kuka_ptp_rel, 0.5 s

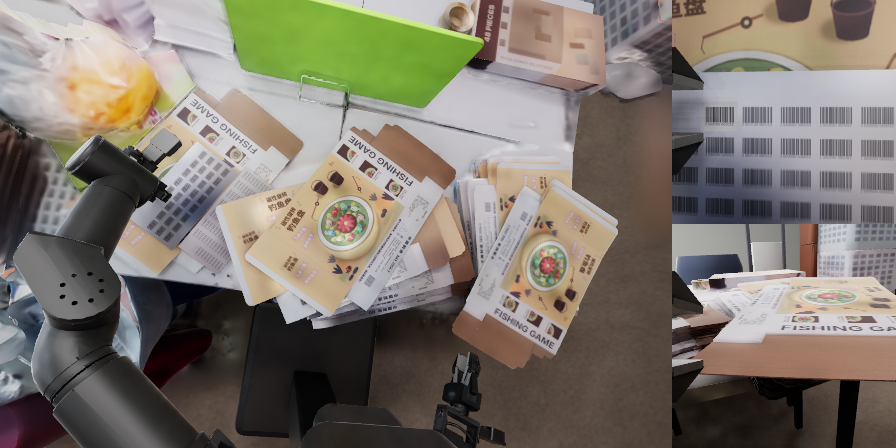R joints 78 -12 6 -133 -112 -28 24, 111 -334 110, 86 -34 -38, -35 14 -93, 35. L joints 98 126 62 -52 59 43 -39, 444 546 46, 0 0 -100, -48 -88 0, 33. Camera 298 197 939, 15 -15 -98, 13 -98 17

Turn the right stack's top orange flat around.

R: PTP_REL {A1 -21.29, A2 4.14, A3 2.75, A4 28.35, A5 -6.18, A6 2.73, A7 30.15}
R: GRIP(34.2)
L: GRIP(33.9)
